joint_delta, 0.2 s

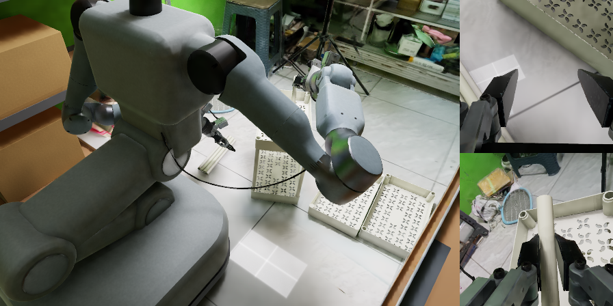R joints -58 24 16 115 80 -40 -9, 482 -172 430, 53 65 -54, 54 -75 -37, 14. L joints 80 -72 -5 -104 -18 40 1, 351 20 119, 50 -43 -76, -46 -87 19, 56. Camera -498 -622 1054, 59 45 -67, 61 -79 0

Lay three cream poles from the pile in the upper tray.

R684490304471570479605486 L484488501503417529381501
